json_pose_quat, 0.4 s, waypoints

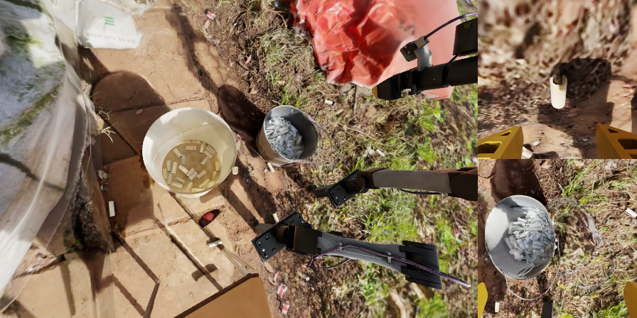R 272 -233 563, 45 -2 -89, -4 -100 1, 93. L -44 64 73, 43 14 -89, 11 97 20, 48. Camera 218 422 930, 13 -33 -93, -48 -85 24
{"right": {"position": [0.272, -0.233, 0.563], "rotation": [0.007, 0.973, -0.019, 0.229], "gripper": 0.093}, "left": {"position": [-0.044, 0.064, 0.073], "rotation": [0.217, 0.076, 0.969, 0.087], "gripper": 0.048}}

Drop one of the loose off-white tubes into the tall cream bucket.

{"left": {"position": [-0.013, 0.065, 0.009], "rotation": [0.229, 0.084, 0.967, 0.077], "gripper": 0.049}}
